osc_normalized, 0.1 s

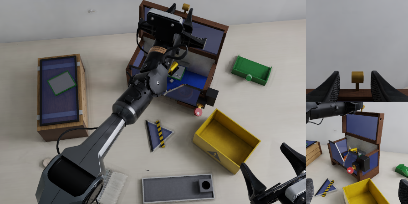R 192 -233 237, 93 33 -15, 32 -94 -8, 100. L 562 -108 296, 88 -48 -2, -48 -88 -1, 38. Camera 4 33 950, 44 -6 -89, -13 -99 0

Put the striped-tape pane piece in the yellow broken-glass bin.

[0.042, 0.062, 0.035, 0.030, 0.035, 0.038, -1.00, -0.034, 0.043, 0.049, 0.010, 0.014, -0.007, 0.24]
